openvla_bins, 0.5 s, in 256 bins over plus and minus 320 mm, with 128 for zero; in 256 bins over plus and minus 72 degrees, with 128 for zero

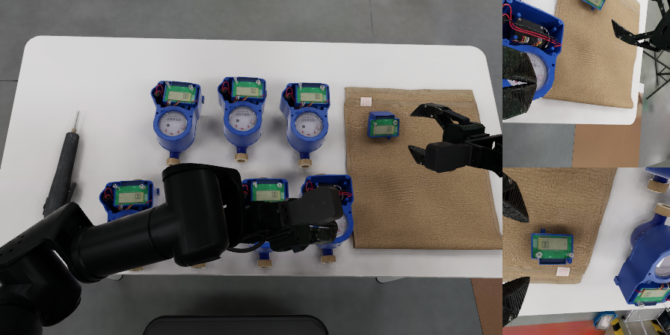R 354 -82 957, -39 -25 89, -4 -95 -29, 67. L 155 115 829, 67 13 73, 17 93 -32, 0. Camera 958, 3 -33 -94

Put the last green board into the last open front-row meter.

128 128 128 128 128 128 183 128 128 128 128 128 128 0
